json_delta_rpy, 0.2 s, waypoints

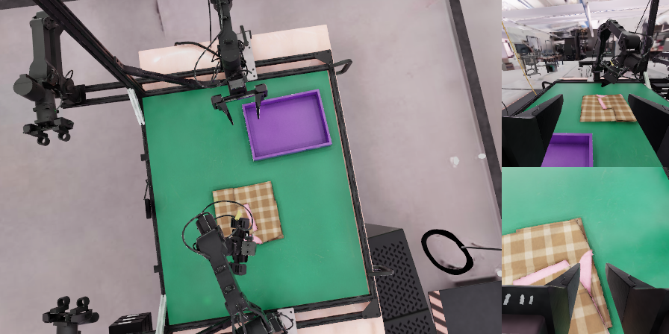R -32 -178 82, 53 -12 -84, -21 -98 1, 30. L 14 222 209, 9 -100 2, -100 -9 -3, 79. Camera 5 -56 1214, 0 12 -99, 99 -15 -1

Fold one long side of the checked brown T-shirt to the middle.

{"right": {"position": {"x": -0.1, "y": 0.0, "z": -0.8}, "rotation": {"roll": -0.2, "pitch": 0.2, "yaw": -0.4}}, "left": {"position": {"x": 0.3, "y": 0.0, "z": -0.3}, "rotation": {"roll": 0.0, "pitch": 0.0, "yaw": 0.1}}}
